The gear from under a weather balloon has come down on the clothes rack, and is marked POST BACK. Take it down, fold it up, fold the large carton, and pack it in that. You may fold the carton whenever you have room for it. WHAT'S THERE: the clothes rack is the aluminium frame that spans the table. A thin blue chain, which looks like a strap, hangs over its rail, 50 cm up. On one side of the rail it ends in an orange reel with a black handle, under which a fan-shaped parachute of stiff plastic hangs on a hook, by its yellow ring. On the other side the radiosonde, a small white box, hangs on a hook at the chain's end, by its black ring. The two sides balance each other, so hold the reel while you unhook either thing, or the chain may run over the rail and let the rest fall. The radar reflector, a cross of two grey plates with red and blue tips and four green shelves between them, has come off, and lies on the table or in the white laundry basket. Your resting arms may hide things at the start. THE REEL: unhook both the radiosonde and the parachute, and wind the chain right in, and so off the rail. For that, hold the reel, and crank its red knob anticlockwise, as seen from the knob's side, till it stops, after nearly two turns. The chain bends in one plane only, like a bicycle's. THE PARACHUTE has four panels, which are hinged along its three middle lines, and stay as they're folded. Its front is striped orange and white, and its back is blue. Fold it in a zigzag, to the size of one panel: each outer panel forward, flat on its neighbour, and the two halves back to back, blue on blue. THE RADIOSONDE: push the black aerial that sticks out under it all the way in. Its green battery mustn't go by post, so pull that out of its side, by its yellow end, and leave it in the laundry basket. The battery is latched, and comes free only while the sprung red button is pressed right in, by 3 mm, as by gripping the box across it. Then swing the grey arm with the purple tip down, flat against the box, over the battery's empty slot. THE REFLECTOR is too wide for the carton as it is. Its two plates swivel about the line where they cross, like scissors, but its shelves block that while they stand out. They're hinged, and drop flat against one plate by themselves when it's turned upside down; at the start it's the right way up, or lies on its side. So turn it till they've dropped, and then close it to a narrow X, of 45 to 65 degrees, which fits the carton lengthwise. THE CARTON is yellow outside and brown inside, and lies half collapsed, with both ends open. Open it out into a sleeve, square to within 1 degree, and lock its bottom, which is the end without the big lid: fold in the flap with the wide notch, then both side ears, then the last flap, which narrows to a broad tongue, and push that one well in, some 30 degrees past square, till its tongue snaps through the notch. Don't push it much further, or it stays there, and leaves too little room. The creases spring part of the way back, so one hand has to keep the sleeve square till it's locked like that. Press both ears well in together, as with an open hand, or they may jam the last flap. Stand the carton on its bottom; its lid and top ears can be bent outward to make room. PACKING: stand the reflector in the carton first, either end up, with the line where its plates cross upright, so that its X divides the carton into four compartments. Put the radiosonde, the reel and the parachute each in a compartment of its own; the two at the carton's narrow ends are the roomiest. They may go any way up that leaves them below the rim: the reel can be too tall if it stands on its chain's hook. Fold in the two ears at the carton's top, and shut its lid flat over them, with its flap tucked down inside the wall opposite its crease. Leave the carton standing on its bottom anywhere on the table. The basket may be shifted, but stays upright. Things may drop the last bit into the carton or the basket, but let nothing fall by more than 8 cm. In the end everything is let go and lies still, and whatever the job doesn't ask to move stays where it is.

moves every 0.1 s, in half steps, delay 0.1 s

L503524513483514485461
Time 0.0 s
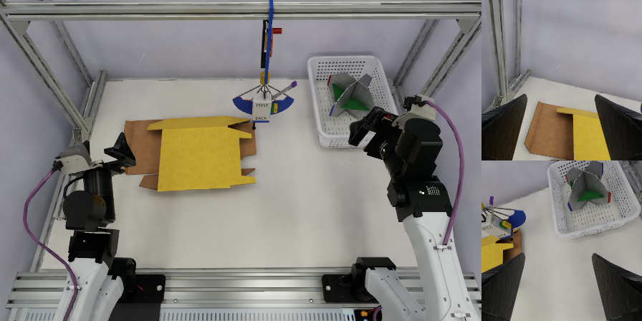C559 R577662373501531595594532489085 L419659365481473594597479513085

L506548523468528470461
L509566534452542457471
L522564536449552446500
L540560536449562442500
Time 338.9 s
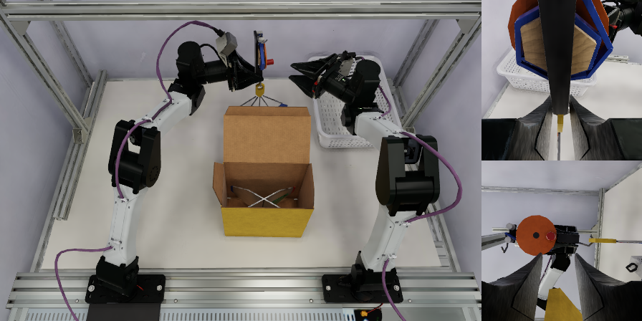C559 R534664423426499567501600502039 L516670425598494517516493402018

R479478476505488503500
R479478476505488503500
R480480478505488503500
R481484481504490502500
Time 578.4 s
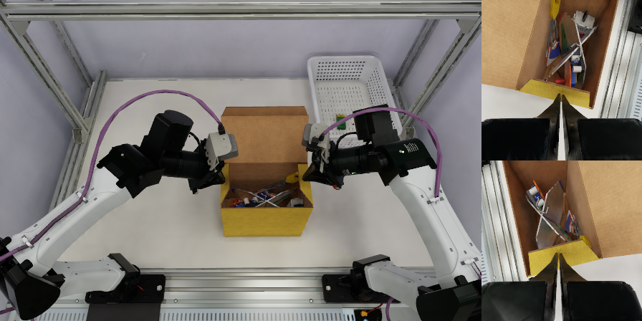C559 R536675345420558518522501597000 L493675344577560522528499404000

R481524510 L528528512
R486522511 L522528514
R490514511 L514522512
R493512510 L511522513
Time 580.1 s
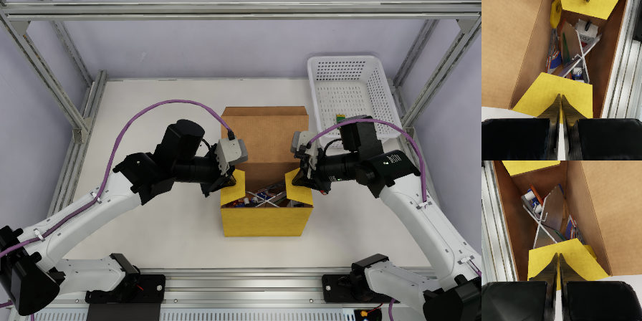C559 R531681346420557519523501597000 L499680346579556524529500404000

R503506504 L499520502497500505500
R503506504 L499520502497500505500
R503506504 L499520502497500505500
R503504504 L497520501496500507500
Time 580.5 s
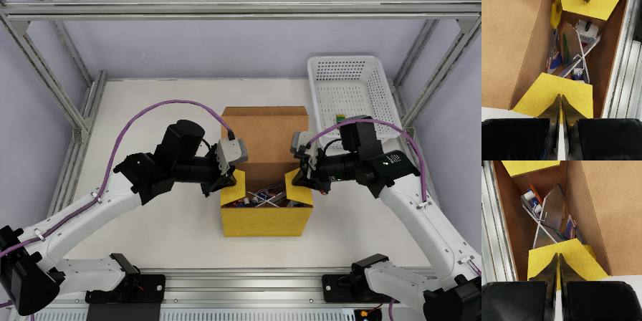C559 R531681346420557519524500597000 L499680346579556524529500404000

R501504503 L497520501496500507500
L497518501496500507500
L497518501497500505500
L497516501497500505500
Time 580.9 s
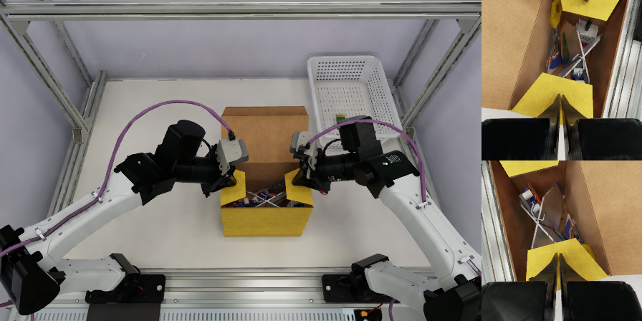C559 R531682346420557520524500597000 L499680346579556524529500404000

L497516501497500505500
L497516501497500505500
L497516501497500505500
L497516501497500505500
L497516501497500505500
L497514501
L496510500
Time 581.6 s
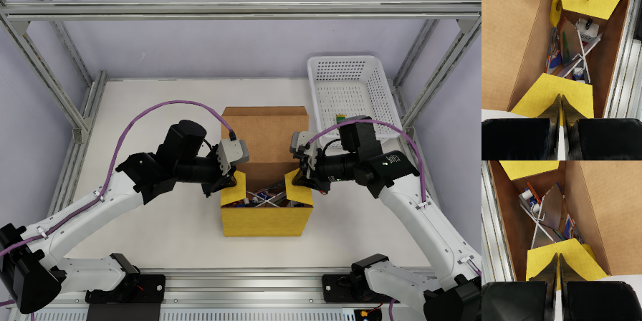C559 R531682346421557520524500597000 L499681346579557523529500404000

L496506498
L496504498
L496504498
R527464500498500499530 L471472499499500502532
R554430501498500499530 L447438497499500502532
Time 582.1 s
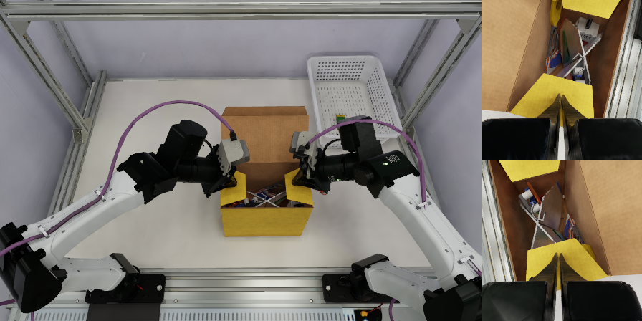C559 R531682346421557520524500597002 L499682346578558523529499404002

R585404501500498500526 L420416494499500502527
R598390497504494505500 L399394495
R576394492517478511500 L407402497495504488500
R548400491527464514500 L420418502486508479500
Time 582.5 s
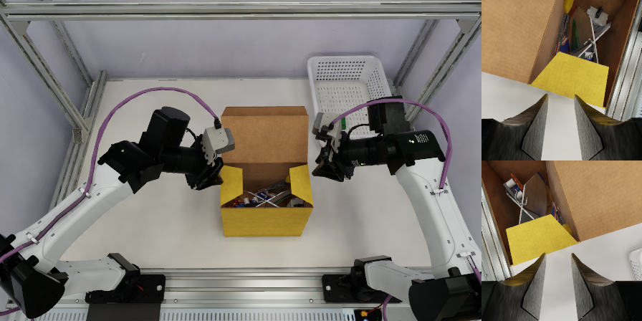C559 R545671352425560526532498595030 L488675349575561526534498406031

R503394506544450519500 L452448523468510466500
R476382524562444523500 L481468542453510456500
R459372540574442527500 L505478556444510446500
R457366548579444530500 L516470565444508439500
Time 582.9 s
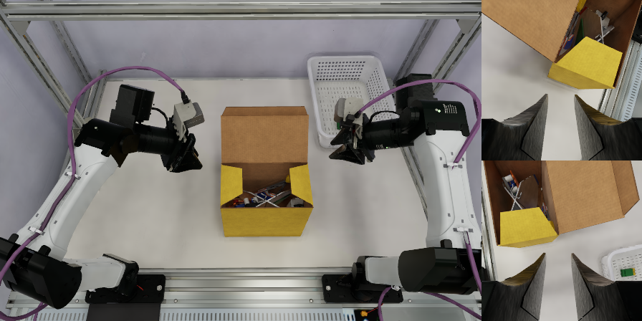C559 R550659357419554522515482597030 L477672357580557520538479410031

R466396532561458525500 L518456566445504433500
R475426509539472520500 L518444570446500431500
R484454487520484517500 L514438577448498430500
R489456483512490515500 L512438585448496430500
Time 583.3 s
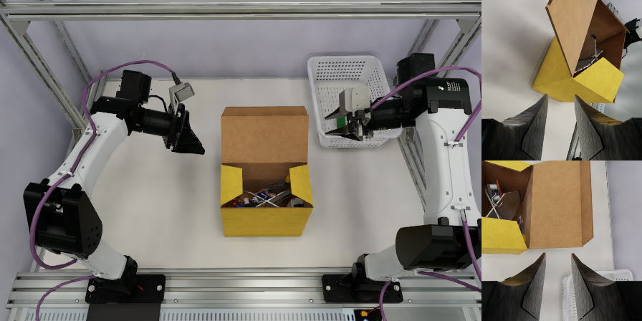C559 R546649364412544519498458591030 L478676370591541508533442425031

R491460486511494514500 L509436556466500444500
R490460488508496515500 L505432530484504460500
R492462489506496514500 L504436502498508474500
R492462489506496514500 L502446492503508481500
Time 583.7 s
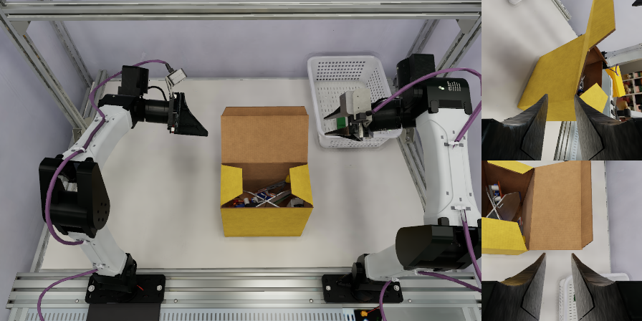C559 R546649364412543518497456590030 L480675380597523507523423440031

R492464489507496513500 L499454493503506486500
R492464489506496514500 L497460492504506488500
R492464489506498514500 L497462489504506488500
R494464490506498514500 L497464489506506489500
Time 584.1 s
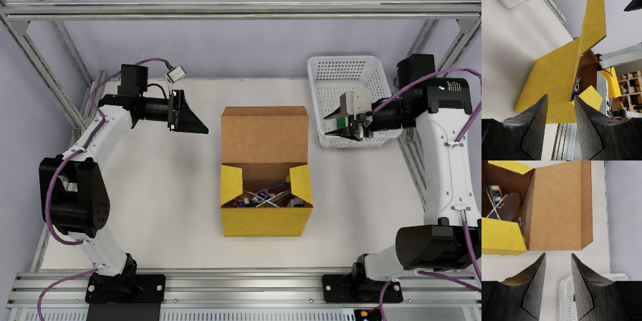C559 R546649364411543518496456590030 L480673380598521506521422441031

R492464489504498513500 L497464489506506489500
R492464489507498513500 L497464489506506489500
R492464489507498513500 L497466489506506489500
R494464490507498513500 L495466488506506489500
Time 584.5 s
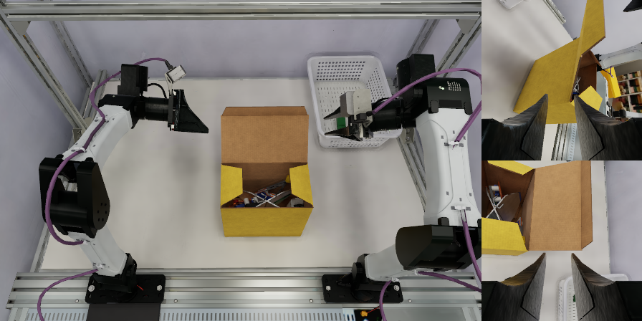C559 R546649364411543518496456590030 L480673380598521506520422441031

R494464490506498514500 L495466488505506491500
R494464490507498513500 L496466487505506491500
R494464490505498512500 L496466487505506491500
R492464489505498512500 L495466488505506491500
R494464490507498513500 L495466488505506491500
R494464490507498513500 L495466488505506491500
R496464491507498513500 L495466488505506491500
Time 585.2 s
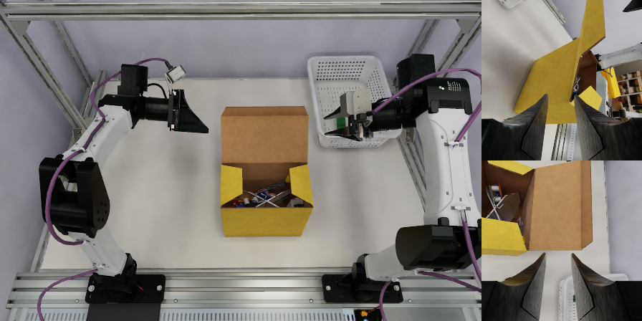C559 R546649364411543518496456590030 L480673380598521506520422441031

R494464490507498513500 L495466488505506491500
R494464490507498513500 L496466491505506491500
R492464489504498513500 L495468493506504492500
R494464490505498512500 L497468494508504493500
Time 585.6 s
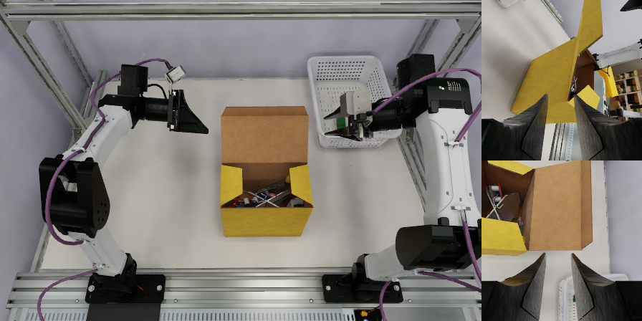C559 R546649364411543518496456590030 L480672379598520505519421442031

R494464490507498513500 L496470495508504493500
R494464490507498513500 L496470495508504493500
R494464490507498513500 L496470495508504493500
R494464490505498512500 L496470495508504493500
R494464490505498512500 L496470495508504493500
R494466490505498512500 L496472495507502495500
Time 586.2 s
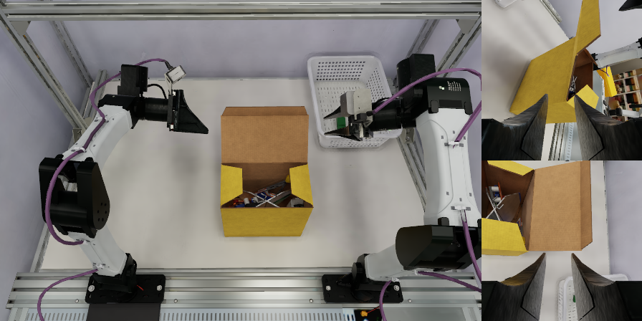C559 R546648364411542518497455589030 L480672379598518504518421442031

R494472490503498511500 L496474498507502495500
R494474490503498511500 L499478497508502497500
R494474490503498511500 L501480498507500499500
R494474490503498511500 L501482498507500499500
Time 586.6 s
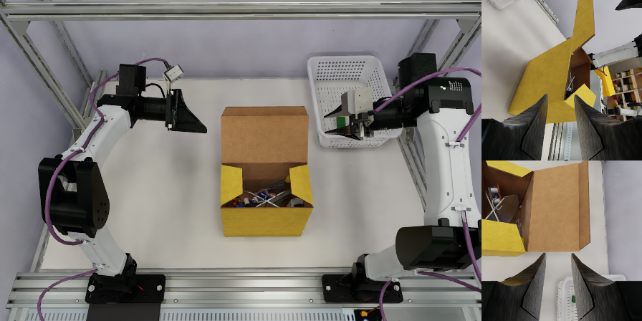C559 R546647364411542518497455589030 L480671379599517504515421441031

R494474490503498511500 L501484498507500499500
R494474490503498511500 L501484498507500499500
R494476490503498511500 L501484498
R496478491503498508500 L499484497
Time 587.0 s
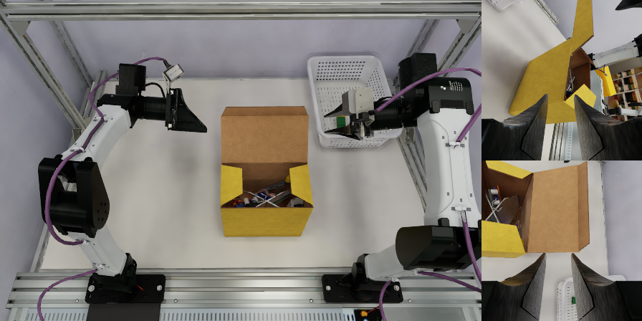C559 R545647364410540518497455589030 L480670379599516504515421441031

R496480491503498506500 L499484497
R496480491503498506500 L499484497
R496480491503498506500 L499486497
R496482491503498506500 L501486498
R497482492502498505500 L513488496504504500500
R497482492 L525488495506506501500
R497482492 L538490492508512502500
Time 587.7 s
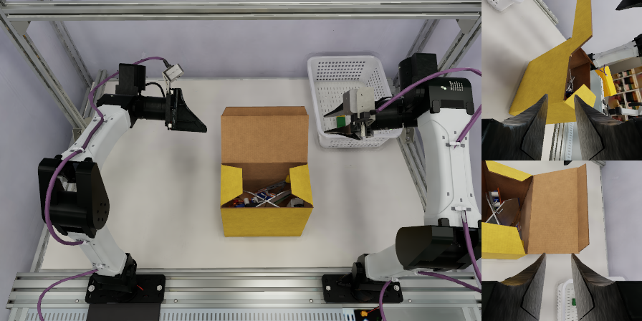C559 R545646363410540518498455589030 L480670379599516504515421440031

R497484494 L547496493508514502500
R497484494 L549504492506518501500
R497486496 L543518495499516502500
R497488496 L537526499496516503500
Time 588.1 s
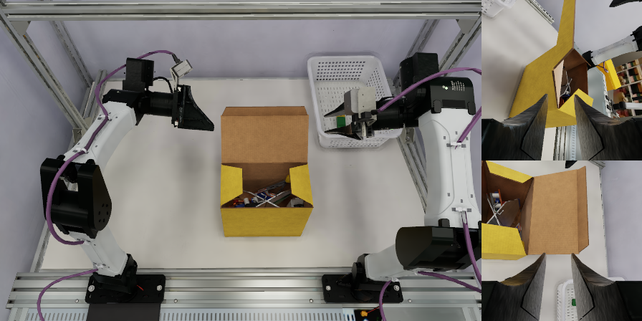C559 R545646363410539517498455589030 L485666378599515498510426434031

R497490496 L526526498494510503500
R496490498 L523520494495510502500
R496490498 L522516491495512502500
R498490499 L524516492495512502500
